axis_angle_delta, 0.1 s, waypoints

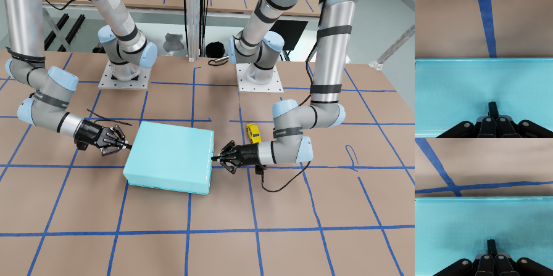R 502 -236 83, 12 83 -55, -99 14 -1, 0. L 547 89 82, -11 -83 -55, 99 -14 0, 0. Camera 814 19 706, -50 6 -87, 2 100 6

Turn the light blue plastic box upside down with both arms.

right position: -0.1 0.2 -0.6; rotation: 0.99 -0.02 0.12 0.4; gripper: 0.0
left position: -0.1 -0.2 -0.4; rotation: -0.76 -0.35 -0.55 0.3
